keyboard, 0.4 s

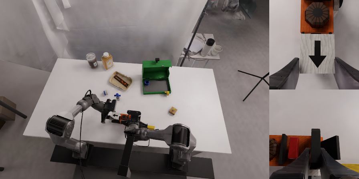R 10 960 337, 10 79 61, 99 0 -15, 12. L -143 971 376, 47 88 -8, -15 0 -99, 46. Camera 1059, 0 86 51, 100 -1 0

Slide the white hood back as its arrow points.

R> d1 r1 w1 x12 L> a1 f1 z17
